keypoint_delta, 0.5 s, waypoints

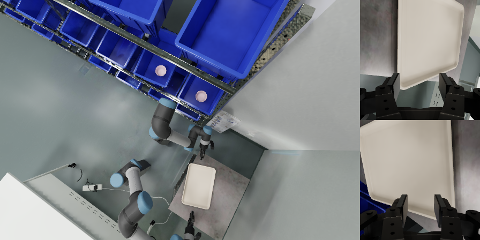R 97 1371 -541, 18 75 63, -26 66 -70, 32. L 188 1367 -71, -12 62 -77, -8 -78 -62, 46. Camera 1509, 0 98 19, 100 0 0

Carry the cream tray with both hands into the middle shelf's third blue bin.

R538584488487488513498493515 L500586437484470491489487482
